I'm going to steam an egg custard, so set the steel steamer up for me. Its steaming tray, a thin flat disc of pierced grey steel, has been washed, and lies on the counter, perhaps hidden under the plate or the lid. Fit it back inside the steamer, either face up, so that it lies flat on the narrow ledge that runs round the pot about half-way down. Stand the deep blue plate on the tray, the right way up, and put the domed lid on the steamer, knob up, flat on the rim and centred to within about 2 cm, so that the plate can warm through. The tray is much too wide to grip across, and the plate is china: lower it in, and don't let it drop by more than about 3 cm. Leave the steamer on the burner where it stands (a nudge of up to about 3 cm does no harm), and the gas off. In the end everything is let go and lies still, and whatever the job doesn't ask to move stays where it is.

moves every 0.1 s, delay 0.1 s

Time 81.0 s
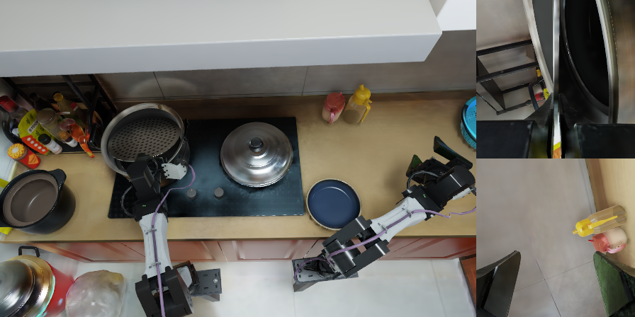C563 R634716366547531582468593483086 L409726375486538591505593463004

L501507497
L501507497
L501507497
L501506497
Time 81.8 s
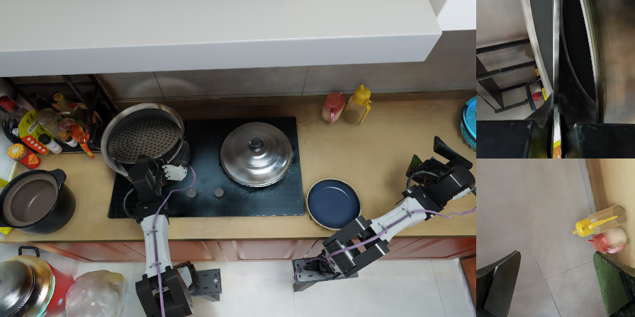C563 R634716366547531582468593483086 L409728375485537592506593464004

L501502499
hold
L501502500
L501503500
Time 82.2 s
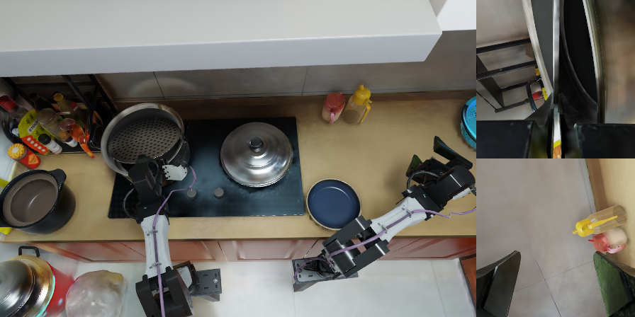C563 R634716366547531582468593483086 L410727375485536592506593464004

L500502500
L500502500
L500502500
L500502500
L498501498492500499522
L497500497486500498522
L497502495480500497517
L497513492474500496500
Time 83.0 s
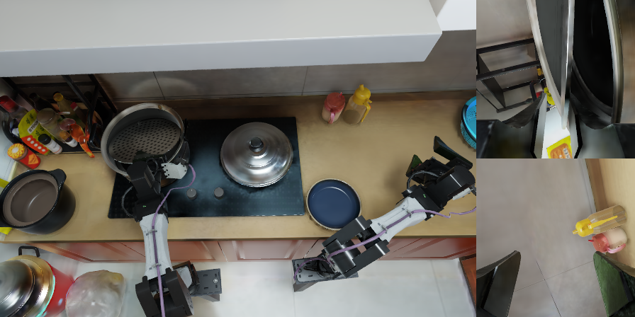C563 R634716366547531582468593483086 L410723375485537592506593463025

L498530489468500495500
L499541486464500495500
L500544483463499495500
L500541481464498495500
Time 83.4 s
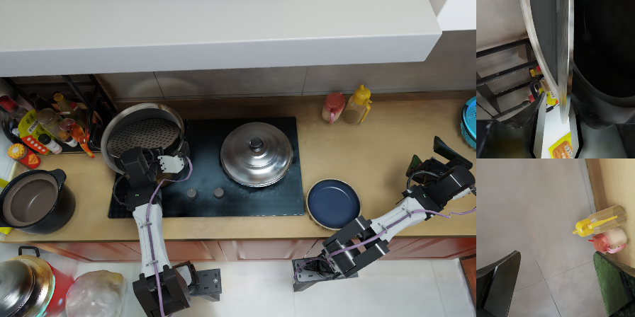C563 R634716366547531582468593483086 L409721376486552584509586449025

L502540480464497494500
L503539479464497494500
L503539477464497493500
L503540475464496493500
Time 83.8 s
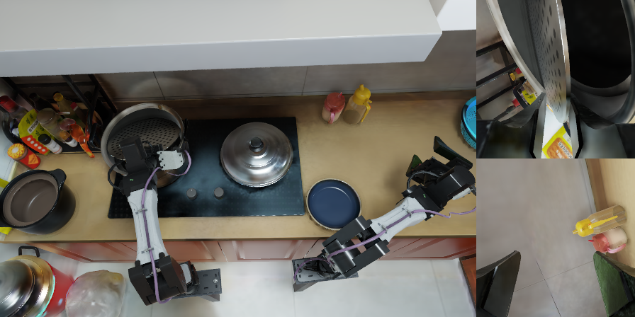C563 R634716366547531583468593483086 L409724375486569571512572432025

L503538471465496493500
L504536468467495493500
L504514468477496495500
L505493469488497497500
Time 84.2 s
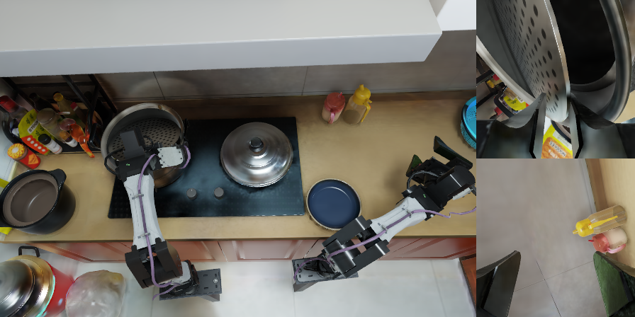C563 R634716366547531583468593483086 L408727373488582556517557420025

L506473471497497499500
L506459472504498500500
L505448473509498501500
L505447473510498501500
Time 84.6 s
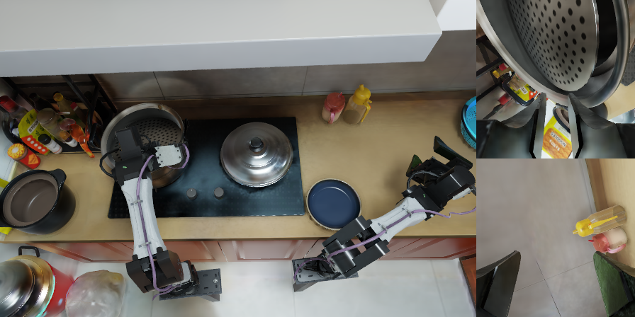C563 R634716366547531583468593483086 L409715370485577562517564425025

L504475477
L503501483494498497500
L502521487488499496500
L501526489487499495500
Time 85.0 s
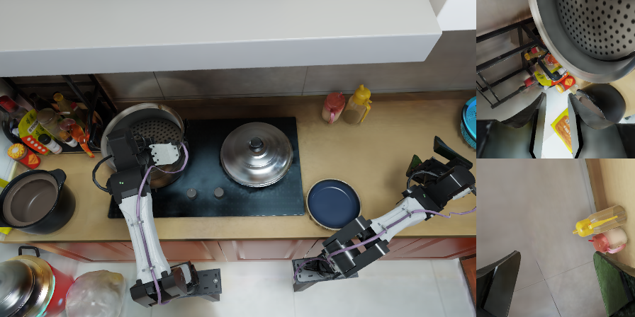C563 R634716366547531583468593483086 L410699366481565574514576436025

L501526489487499495500
L501526489487499495500
L501525489487499496500
L502522490488499496500
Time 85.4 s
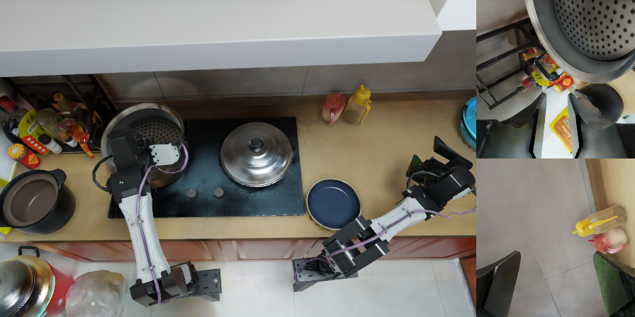C563 R634716366547531583468593483086 L410700366482567572515574434025

L502516491491499497500
L502509492494499498500
L501505494497500499500
L500502496
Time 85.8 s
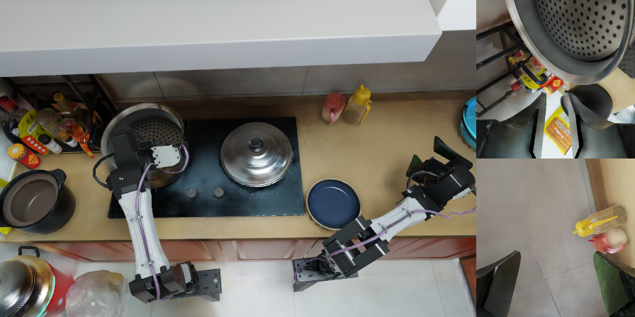C563 R634716366547531583468593483086 L411705364484573566517568429025

L500501498
hold
hold
hold
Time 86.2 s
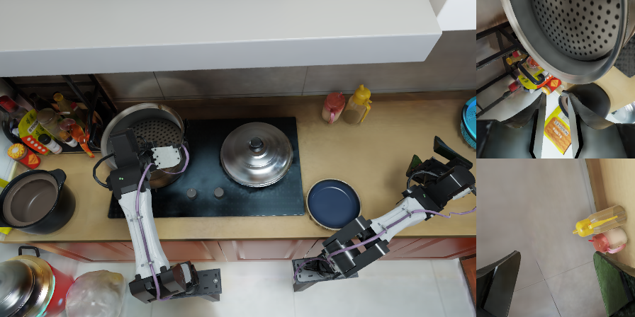C563 R634716366547531583468593483086 L411705364484574565518567428025

L513506497498496496527
L526513493496492491527
L529515491496490490516
L533519489495488488500
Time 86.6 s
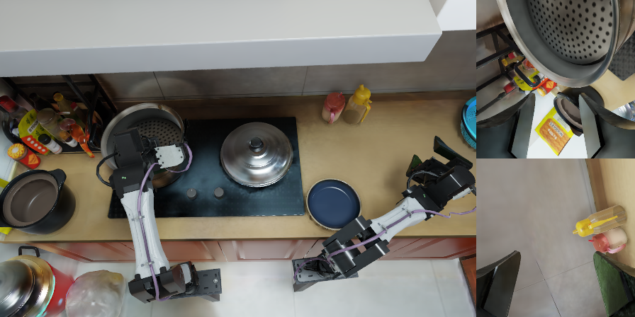C563 R634716366547531583468593483086 L415707363486575564522565428051

L533523485493485487500
L531523485493485488500
L532526484492484487500
L532529483491482486500
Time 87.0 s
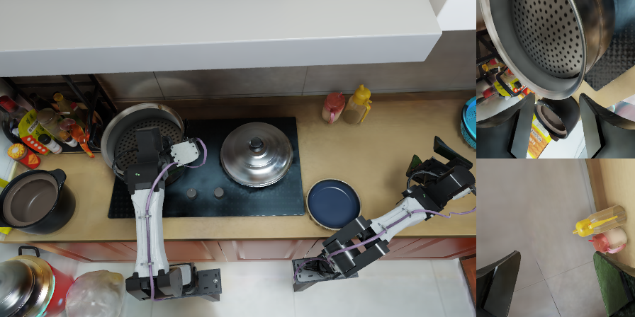C563 R634716366547531583468593483086 L426710361489579560537560429051

L530528484491484487500
L532530484491483487500
L534532485490483487500
L532531486490484488500
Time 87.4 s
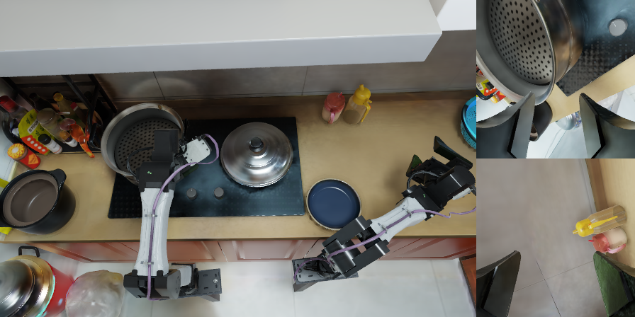C563 R634716366547531583468593483086 L437714358493583556553550432051

L532531486490484488500
L534531485490483488500
L532529486490484489500
L534529485490484489500
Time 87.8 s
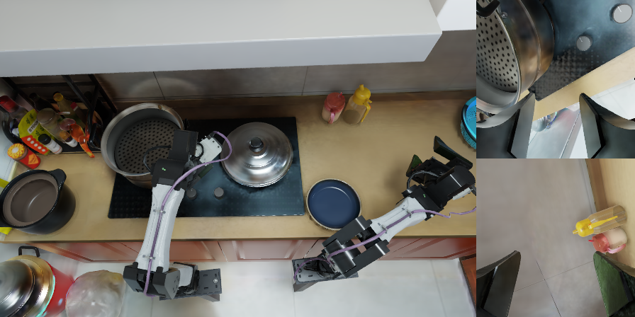C563 R634716366547531583468593483086 L448720355498587550567538437051

L535530484490483488500
L533529484490484490500
L534529485490484489500
L536529486490483488500
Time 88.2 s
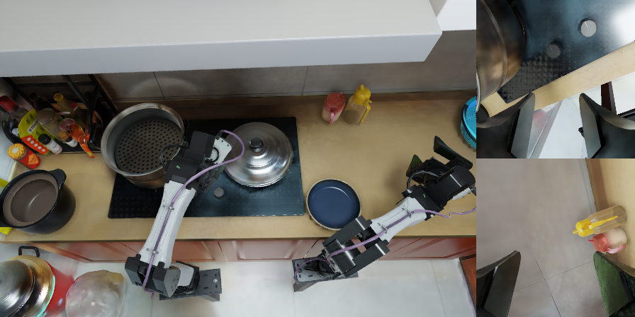C563 R634716366547531583468593483086 L459726352502589545579526445051

L535528486490485489500
L539528486491485488500
L542528487492485487500
L542527488492485487500
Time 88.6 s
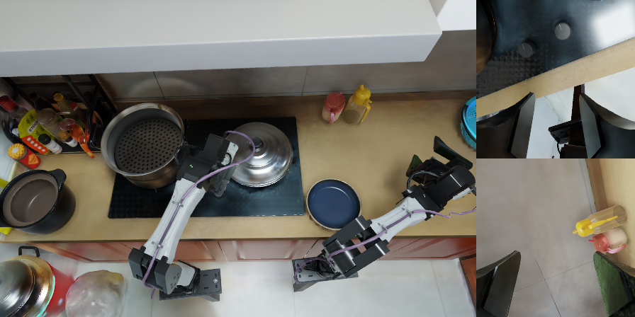C563 R634716366547531583468593483086 L469731348505592539588514455051

L545526490493485487500
L547526490493484486500
L545526490493485487500
L545526489493485486500
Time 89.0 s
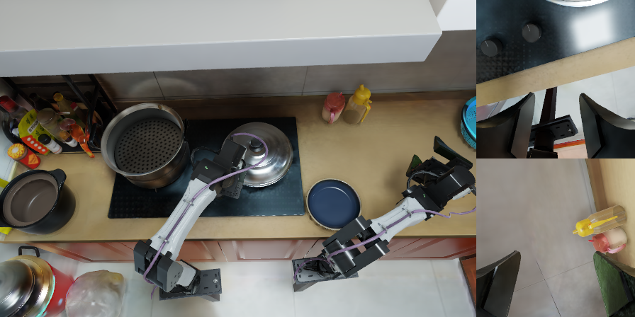C563 R634716366547531583468593483086 L481737345510593535595502467051

L546526489493484486500
L544525489493485486500
L546525489493485486500
L547526488492484485500
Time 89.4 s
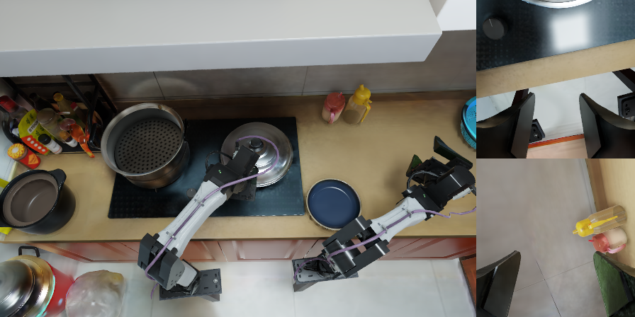C563 R634716366547531583468593483086 L493742342516593533598489481051

L545524488493486486500
L546525488492486486500
L547525488493485486500
L545524489493486487500
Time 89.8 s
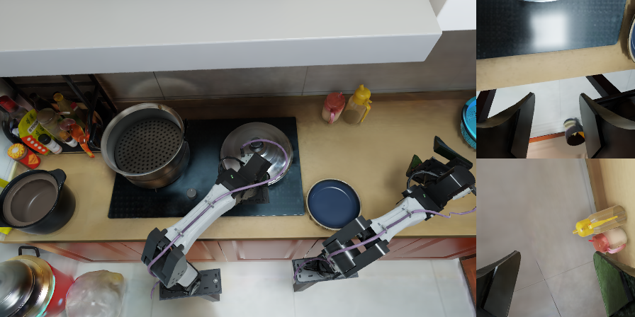C563 R634716366547531583468593483086 L504747339523592531597477496051

L546524487493485486500
L547524488493485486500
L544523488493486486500
L546524487492485486500
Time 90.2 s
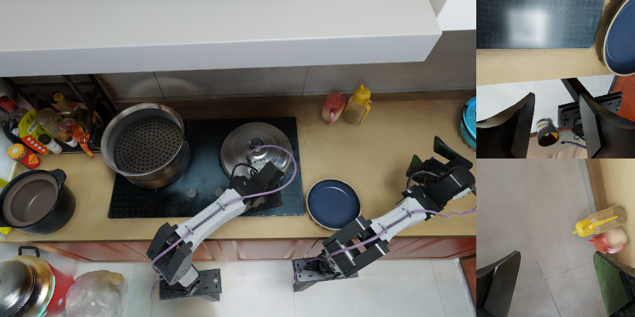C563 R634716366547531583468593483086 L517753336530590531593466510051

L546524487492485486500
L545523487493486486500
L544523486493486486500
L542522488493486487500
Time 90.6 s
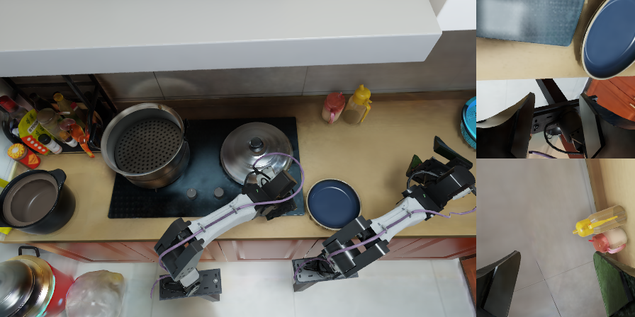C563 R634716366547531583468593483086 L529758333536588530586456524051

L540520489494487488500
L531518491495489490500
L525517492496491491500
L521515493496492493500
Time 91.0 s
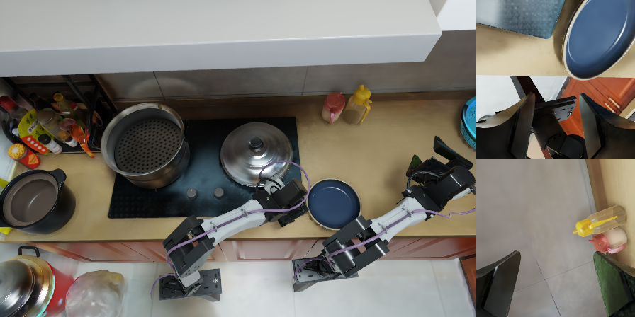C563 R634716366547531583468593483086 L539762330542585530578449536051

L520516494497493494500
L517516493497495496500
L514515494498495497500
L511515494499496497500
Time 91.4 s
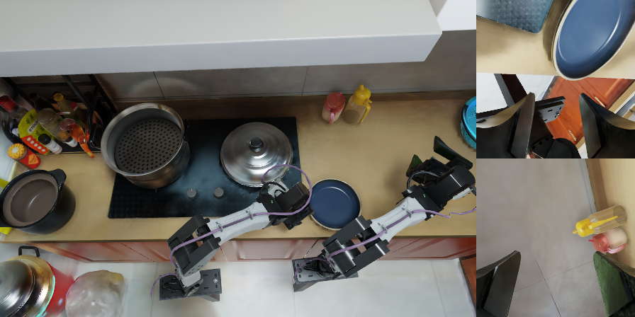C563 R634716366547531583468593483086 L545763329546584530572445543051

L511515495499496498500
L510515495499496498500
L509516495499497499500
L506514496
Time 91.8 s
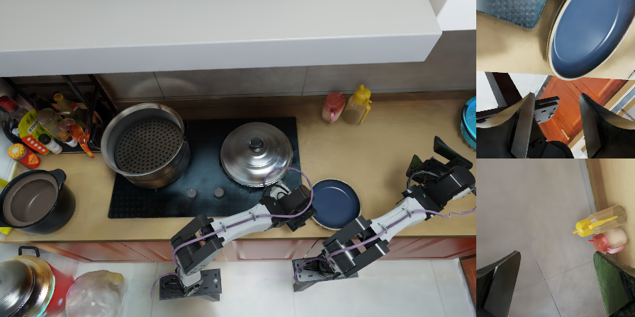C563 R634716366547531583468593483086 L548764328547583531569444546051

L504512496
L502512497
L502513496
L501513496
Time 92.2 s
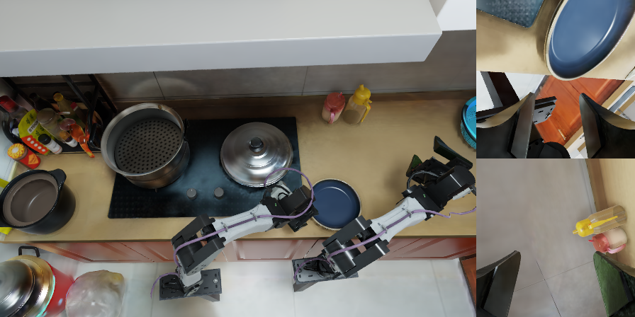C563 R634716366547531583468593483086 L548764329548582531567443547051

L501513496
L500512496
L500507498
L500502500
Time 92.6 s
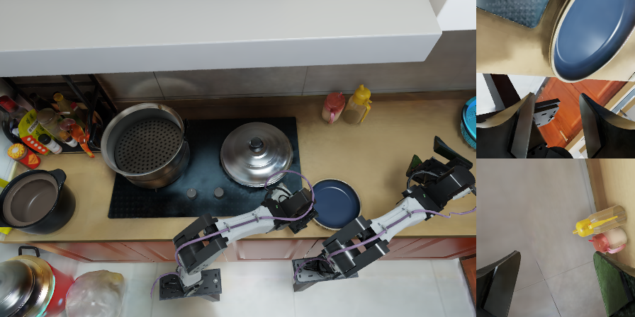C563 R634716366547531583468593483086 L549767327547583531568444547051

hold
hold
hold
hold
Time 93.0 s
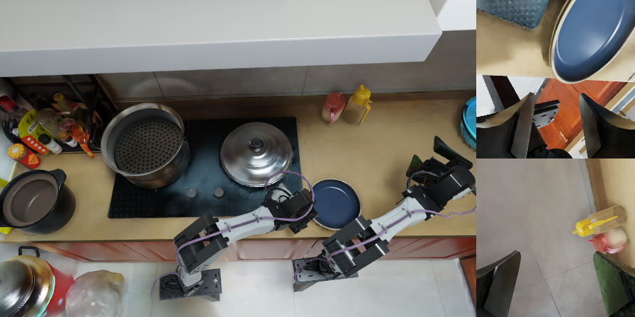C563 R634716366547531583468593483086 L549767328547582532568443547051

L503505503
L508510505
L511514508
L514513510
L517508512
L520503514502500496500
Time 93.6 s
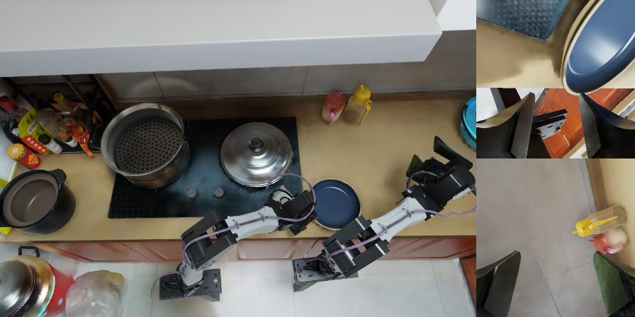C563 R634716366547531583468593483086 L550775328544585530570447548051

L522500516502500495500
L521499516502500495500
L518496514502500495500
L516495512502500495500
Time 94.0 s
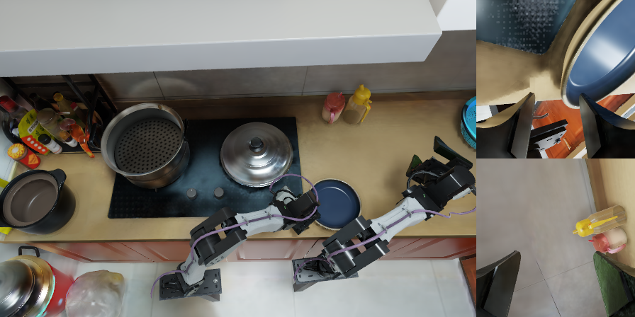C563 R634716366547531583468593483086 L553780330544585530570447548051

L515494511502500496500
L515495511502500496500
L513493510502500496500
L512494510501500496500
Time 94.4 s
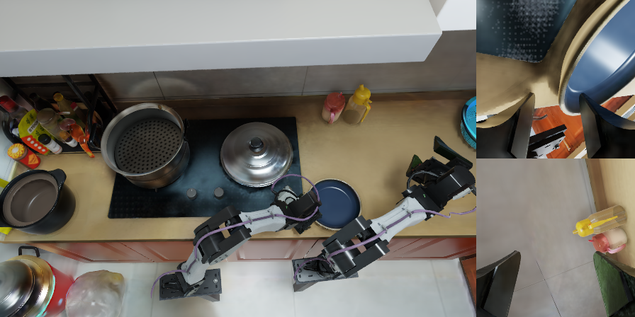C563 R634716366547531583468593483086 L555782331544584530569446548051

L512495511501500496500
L512496511501500497500
L511495509501500497500
L510493508501500497500
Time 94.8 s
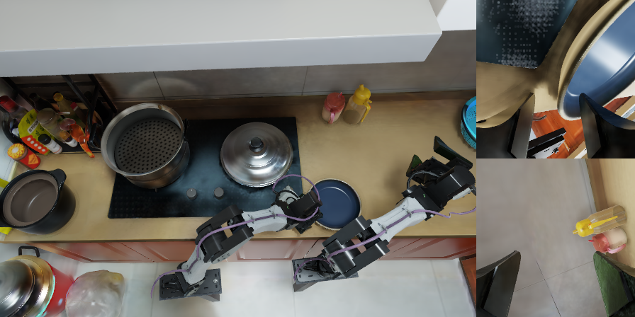C563 R634716366547531583468593483086 L556784331545584531569445548051

L508493508
L507493508
L507493507
L507493507
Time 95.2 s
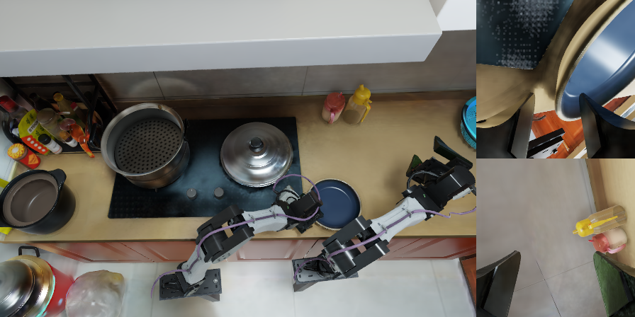C563 R634716366547531583468593483086 L557783332546583531569445548051

L506493507
L504494505
L501497503
hold
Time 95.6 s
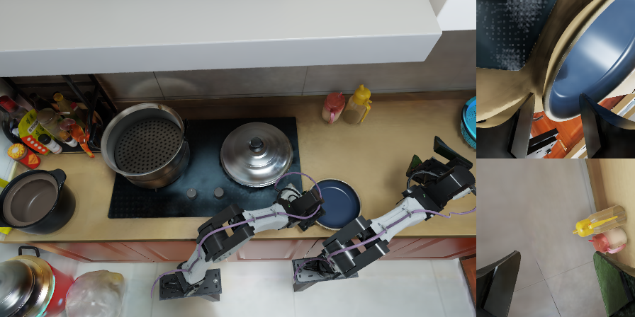C563 R634716366547531583468593483086 L558782333547582532567443547051

hold
L499501498
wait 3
L498504499500501501474
L498507498500501501474
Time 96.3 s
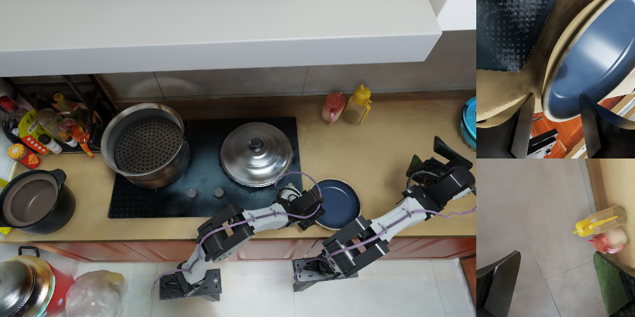C563 R634716366547531583468593483086 L558782334547582532567443547047

L497509498500500501484
L497511498
L497510498
L497509498
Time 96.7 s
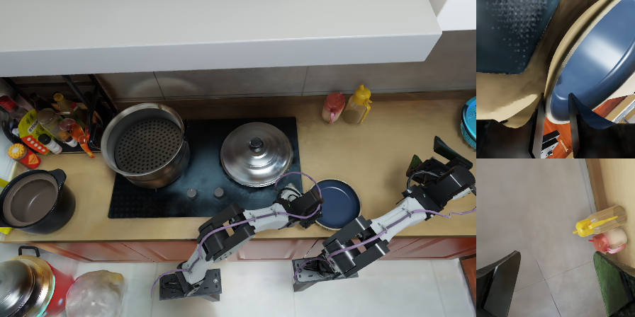C563 R634716366547531583468593483086 L558783334547582532568443547026

L496508497
L496508497
L495508497
L495508497
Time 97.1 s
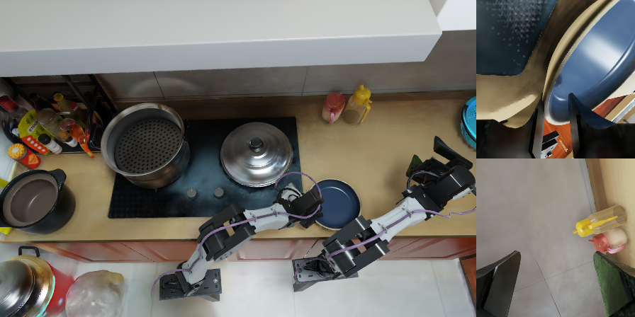C563 R634716366547531583468593483086 L559783334547582532567443547026

L496507497
L497505497
L499502499
hold
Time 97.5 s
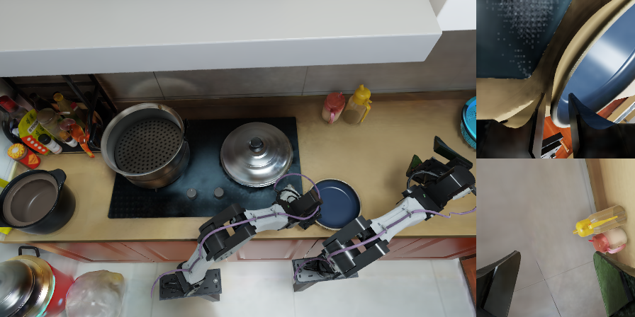C563 R634716366547531583468593483086 L558785333546583532568444547026

hold
hold
L500500499500500500474
L500500499500500500474
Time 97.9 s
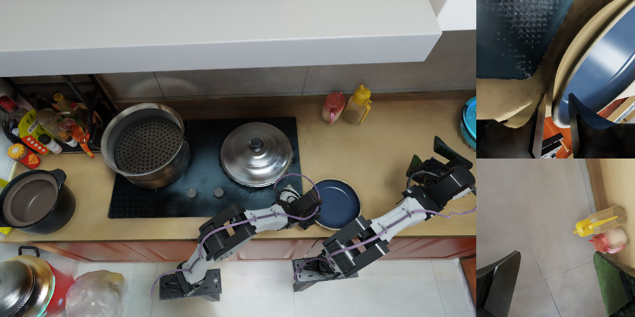C563 R634716366547531583468593483086 L557785333547583532568444547019

L500500499500500500488
L499500499499500500495
L499501499499500500495
L499501499499500500495
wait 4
L499480499
L499460499
L493446501500499500495
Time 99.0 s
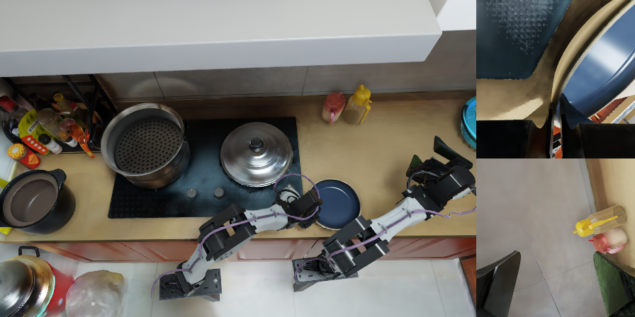C563 R634716366547531583468593483086 L558785333547583532568444547006

L490431505501497499495
L479419513502493497495
L489424516504494493495
L501431518506495489495
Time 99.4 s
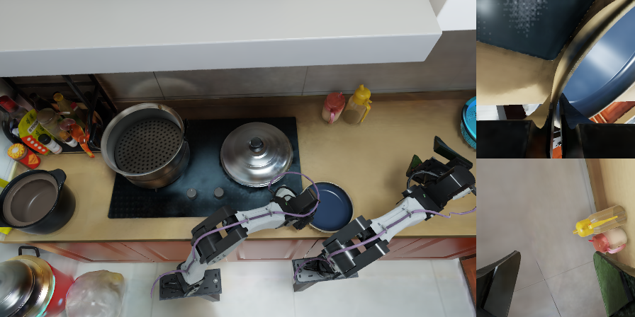C563 R634716366547531582468593483086 L548780331536589527573455552005

L500421523509493486495
L507426521510494485495
L511427521510495484495
L501419526511491483495
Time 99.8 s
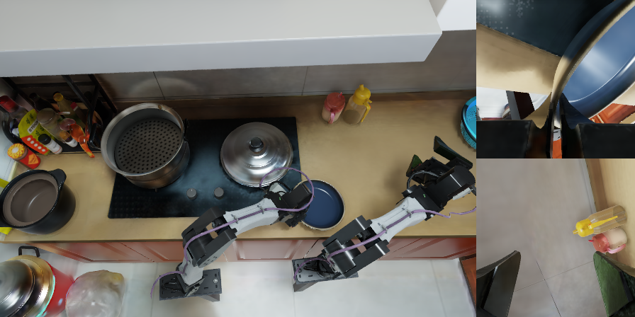C563 R634716366547531582468593483086 L542775331532591526572459556005

L503427525511492484495
L506432523511493485495
L496425526511491485495
L499432522511492486495
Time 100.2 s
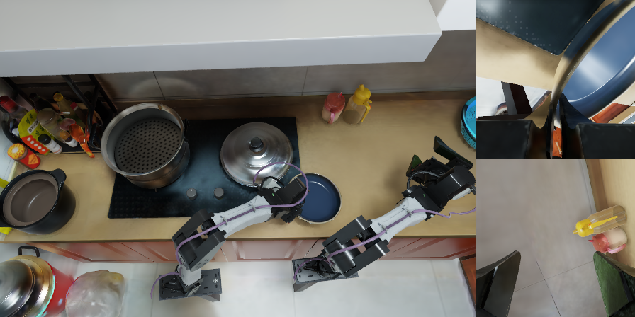C563 R634716366547531582468593483086 L538768334532590528569457559005

L484421526511489486495
L493426524512491485495
L482419526512488486495
L490430522512491487495
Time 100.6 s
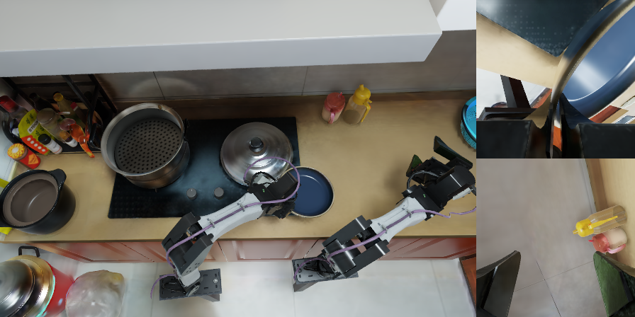C563 R634716366547531582468593483086 L531760337530590531564457563005

L479425524511489488495
L488432522512491487495
L479422525513489487495
L490427523514491486495
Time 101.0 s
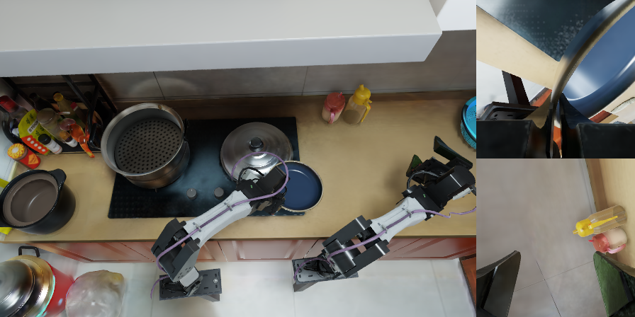C563 R634716366547531582468593483086 L522755339526591532559458569005

L479419525514489487495
L489425524515492486495
L497430522515494486495
L488424523516492486495
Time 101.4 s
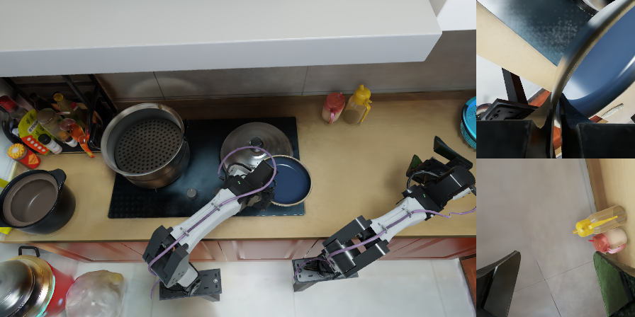C563 R634716366547531582468593483086 L514749341523591534554459574005

L493429521515493487495
L496431520516494487495
L485423522517492487495
L490428520516494487495
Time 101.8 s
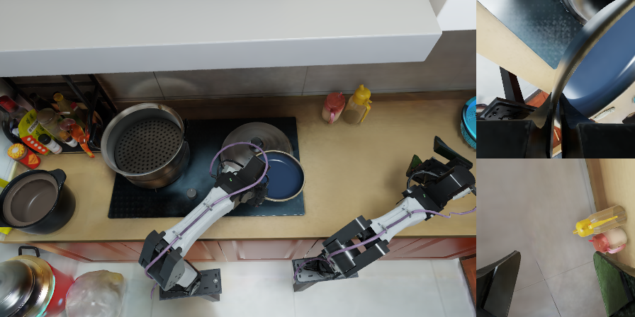C563 R634716366547531582468593483086 L509744343521591535550459576005

L475419524516491488495
L484425520517493488495
L473420520517492488495
L482430515517495489495
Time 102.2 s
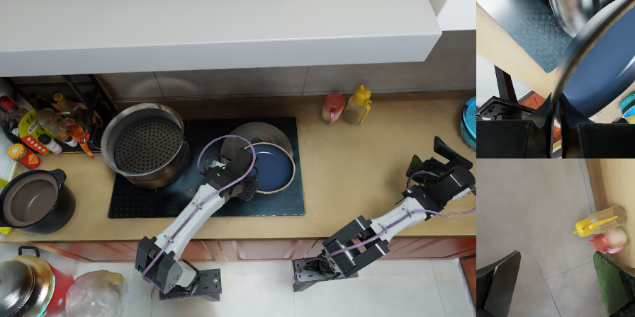C563 R634716366547531582468593483086 L501737347518591537542458580005

L471424517516493490495
L481431515517495490495
L470425518517493491495
L460422519517491492495
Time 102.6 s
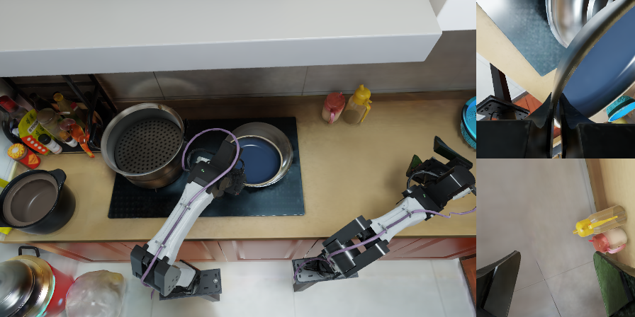C563 R634716366547531582468593483086 L492730350516591539535458584005

L468428515517493492495
L470432514518493493495
L472438511517495494495
L468436510516495495495
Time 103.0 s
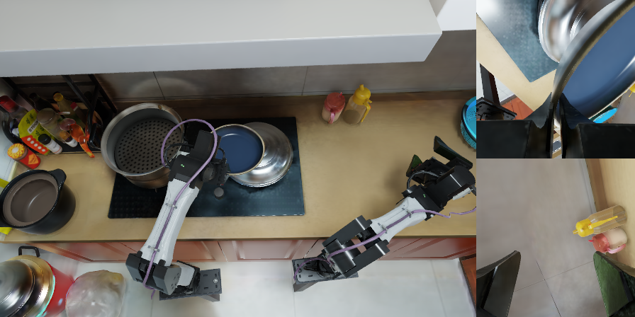C563 R634716366547531582468593483086 L480721354512590542525456586005

L475439512517495495495
L475442514517495496495
L474447514515495496495
L469447515514494496495
